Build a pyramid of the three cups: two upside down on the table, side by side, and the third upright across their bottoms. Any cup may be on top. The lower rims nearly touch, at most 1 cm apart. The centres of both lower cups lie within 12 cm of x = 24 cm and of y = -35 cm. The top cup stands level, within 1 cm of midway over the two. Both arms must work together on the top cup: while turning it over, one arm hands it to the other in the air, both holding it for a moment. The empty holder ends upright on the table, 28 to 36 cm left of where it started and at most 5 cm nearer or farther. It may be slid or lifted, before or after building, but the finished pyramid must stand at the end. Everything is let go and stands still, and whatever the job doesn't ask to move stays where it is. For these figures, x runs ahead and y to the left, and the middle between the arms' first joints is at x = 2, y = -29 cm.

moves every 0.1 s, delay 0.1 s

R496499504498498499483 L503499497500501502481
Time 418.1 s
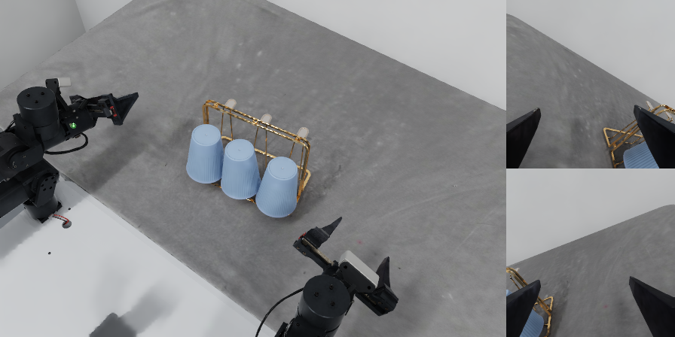C555 R549683345551517584577535446098 L434687428567518572567445450099

R492498507496495499483 L506498494500503504481
R486496514492491497489 L512494489502505509489
R480494519489487495500 L518491484503507512500
R477494523488485494500 L521491482503508515500
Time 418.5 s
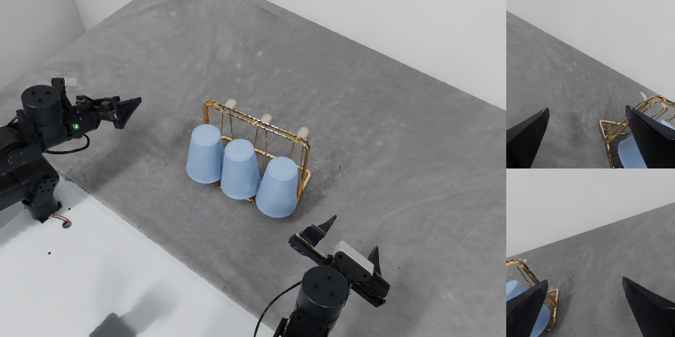C555 R544682349544522587582530451082 L439687424571523567567450446081

R477494524488485494500 L521492483504508516500
R477496525487485494500 L521494483504508516500
R478496525488485494500 L522495483504509516500
R478497525488484494500 L522495483503509516500
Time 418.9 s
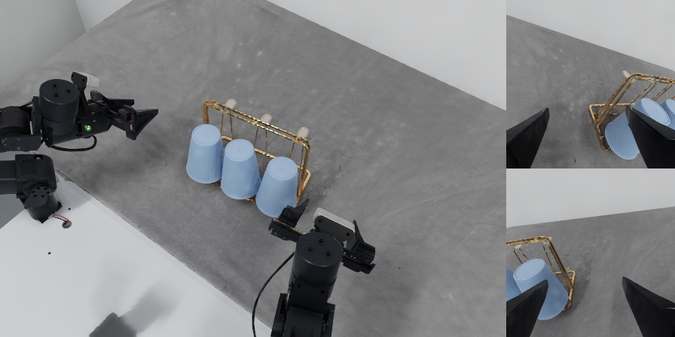C555 R534681359527535590592518466082 L448684416574535558568465435081

R477499525487484494500 L523496483503509516500
R475500526487483494500 L524498483503509516500
R476502527487483495500 L524499484503509516500
R478503525488484495500 L522500486503509514500
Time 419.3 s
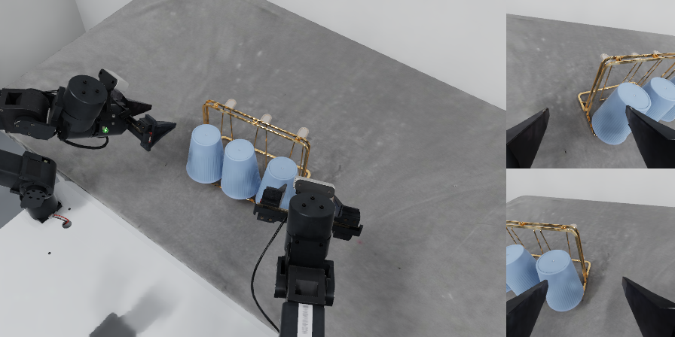C555 R526681369512548587598506483082 L458683409572549549564480426081

R481504522490486496500 L519501488503508512500
R485504517492488496500 L516501490503507510500
R491502510495493498500 L509500495502504506500
R492501509496494498500 L507500496501503505500
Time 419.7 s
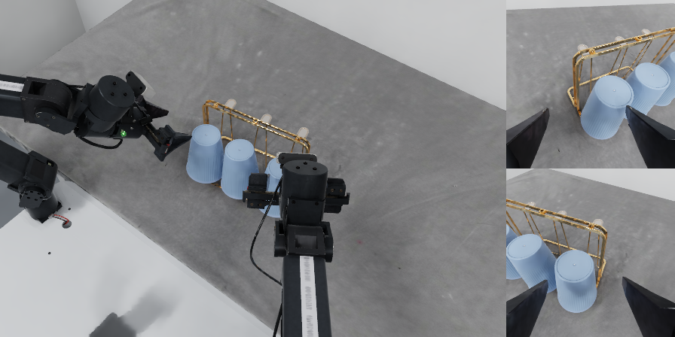C555 R519683377501558581600500499082 L465683405569558543559491420081

R493501509496495499500 L507500495501503505500
R492502510496494499500 L508501495501503505500
R493502508497495499500 L507501496501503505500
R494501507497495499500 L506501497501503504500
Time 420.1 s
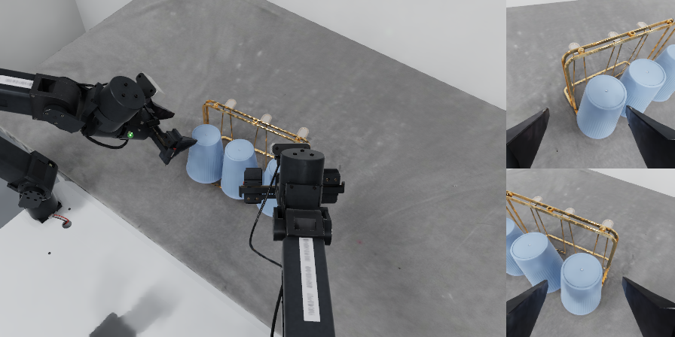C555 R517683380497562578600499505082 L468684403566562542556495418081

R494501507497496499500 L506500496501503504500
R494501507497496499500 L506500496501503504500
R495501507497496499500 L506500496501503503500
R497500504499497500500 L503500498
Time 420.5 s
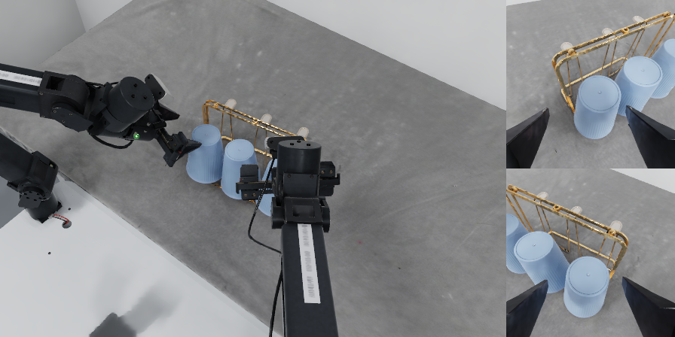C555 R515684382495565575600497509082 L470684402565565540554498416081

R498500502
hold
hold
hold
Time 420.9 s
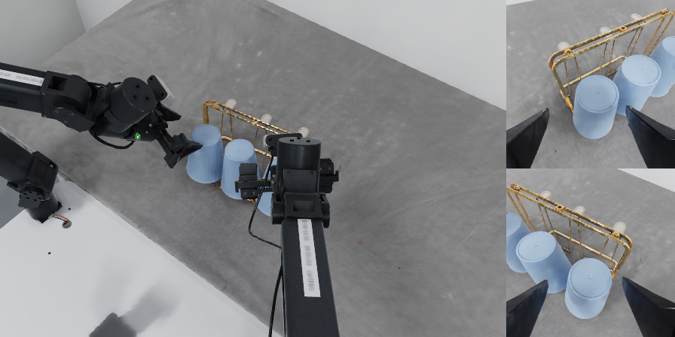C555 R514684383493566575599497511082 L471684402565565540553499415081

hold
hold
hold
hold
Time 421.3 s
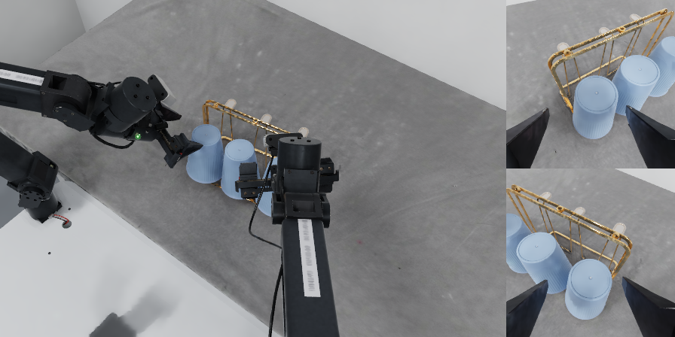C555 R514684383493566575599498511082 L471684402565565539553499415081

R500509504499501500500 L508509502
R501516508499502500500 L514516504500502500500
R501519508500503499500 L516518503
R501510506 L510509502
R502506505 L509507501
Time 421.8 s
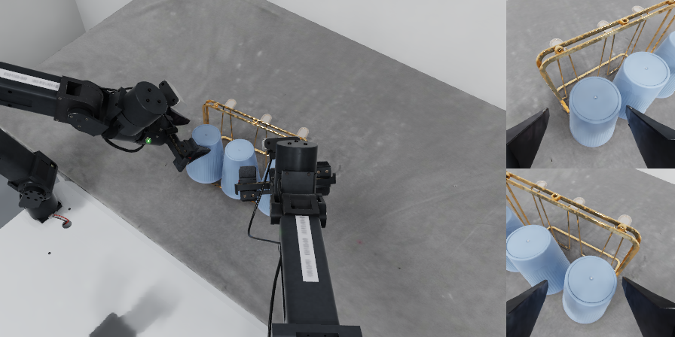C555 R514690385494567574599497511082 L475689403564566538551500414081

R502506505501502500500 L508508502500501499500
R502509504 L508510501
R502508504 L507507501500502500500
R502506504500502500500 L507506501
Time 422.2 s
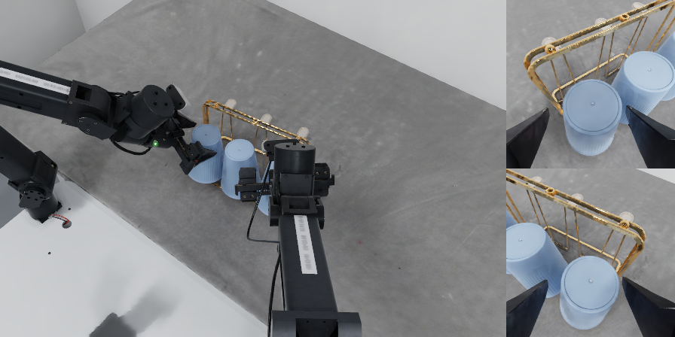C555 R514693386495566575599497510082 L477692403565566538550499414081

R502505503 L506506501
R502506503500503500500 L506506501
R501506503 L505506501500501499500
R501504502 L503505501
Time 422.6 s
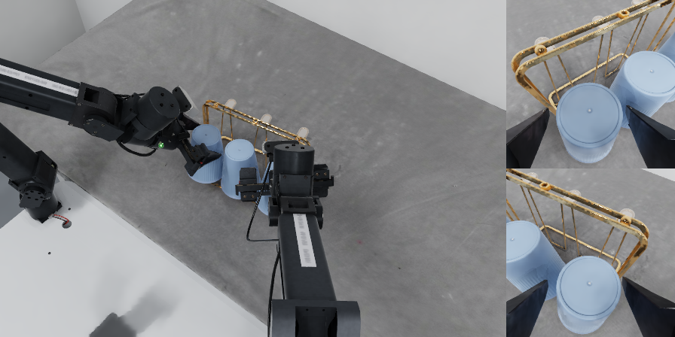C555 R514695387496566575600497509082 L479694404565566537549500413081

L502502500
hold
hold
hold
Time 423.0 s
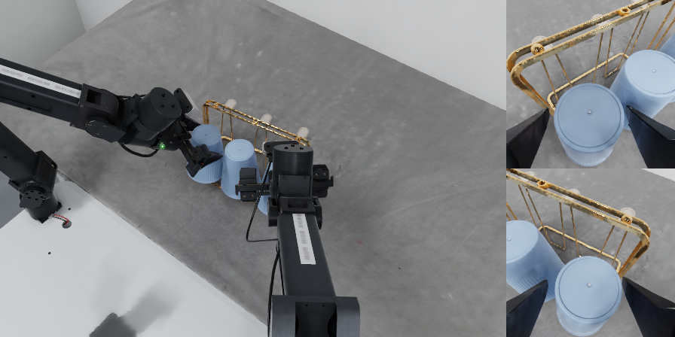C555 R515696388496566575600497508082 L480695404566566536549499413081

hold
hold
hold
hold
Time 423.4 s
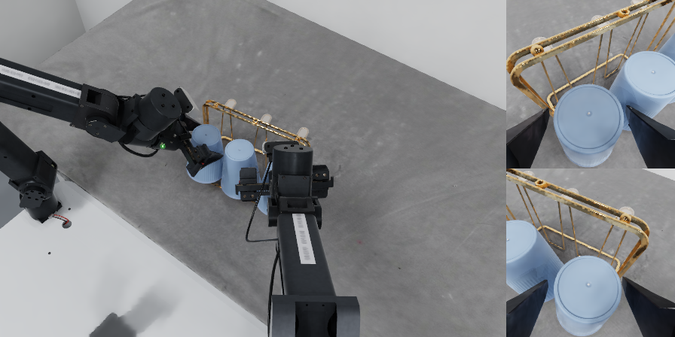C555 R515696388497566575600497507082 L480695404566566536549499413081

R500500500500500500460 L500501500500500500460
R500500500500500500460 L500501500500500500460
R500500500500500500460 L500501500500500500460
R500500500500500500460 L499500500500500500460
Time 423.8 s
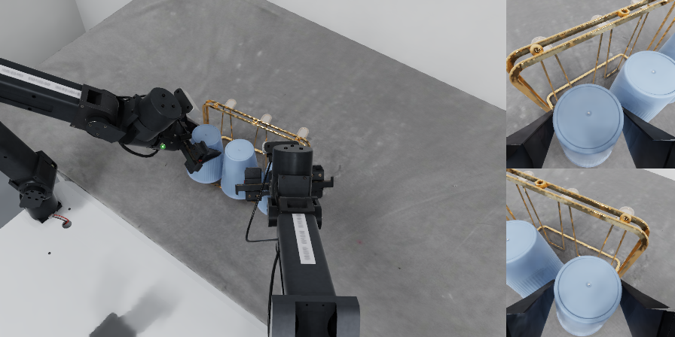C555 R515696388497566575600497507065 L480695404566565536549499413064

R500500500500500500460 L499500500500500500460
R500500500500500500460 L499501500500500500460
R500493500 L499493500
R499487499 L499485499
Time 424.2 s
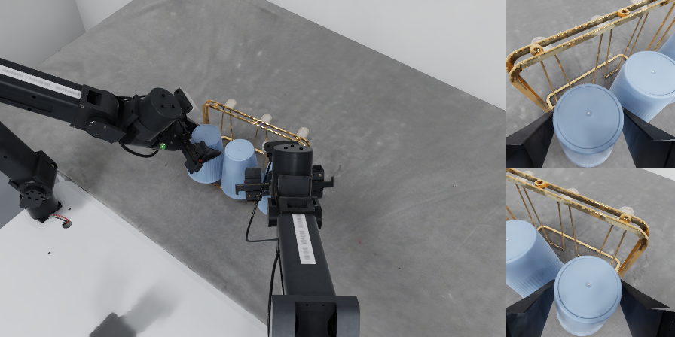C555 R515696388497567575600497507065 L480695404566566536549499413064

R499470498 L499467498
R499458498 L499453497
R499450498 L497445498
R499451496 L495446499
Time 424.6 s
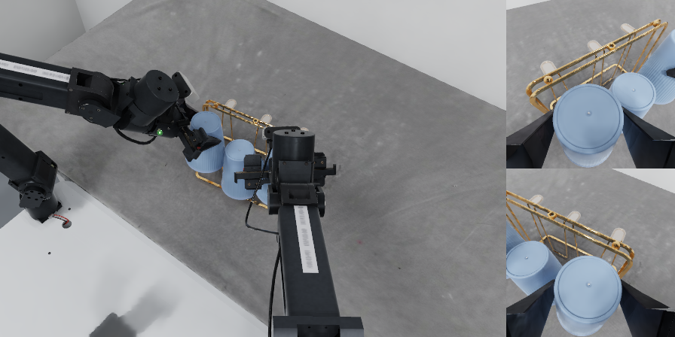C555 R514684388497566575600497507065 L481682403567565536548499412064

R496452492499499500490 L492453491500503501490
R492453489499497500490 L490459484500508501490
R482470481500492499490 L489477478500512501490
R475486475500489498490 L490490475500515500490
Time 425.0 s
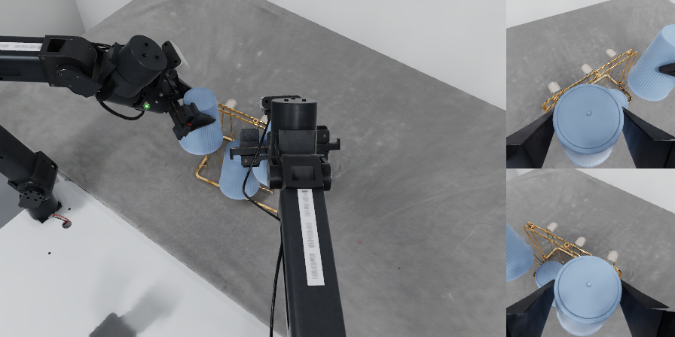C555 R512665386495565576599496510065 L479664399570564531542498409064

R475496476500488497490 L492498477500514500490
R475501477501488497490 L493500477501514499490
R473504476502487497490 L493500476501514498490
R474505477501488497490 L494499477500513498490
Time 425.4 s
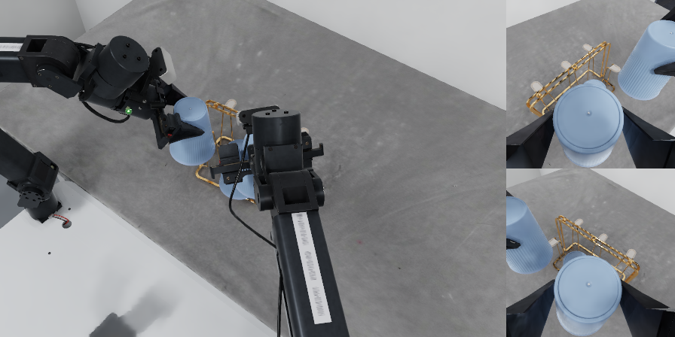C555 R502663376485564575597494524065 L476663391574564519526499403064

R478513480501490498490 L494506476500514497490
R481522482502492498490 L494514474500514497490
R483522485502494498490 L494515475500513497490
R488522491503496499490 L496519481500509497490
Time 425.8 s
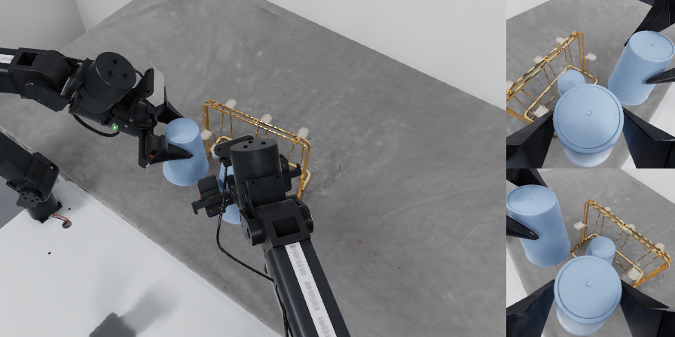C555 R493670368477565573592491537065 L473668382577564506509498400064

R492525495503498500490 L497526485500506497490
R493529496 L498531487500505498490
R493528497 L500530490500503497490
R494528498 L501530492499501497490
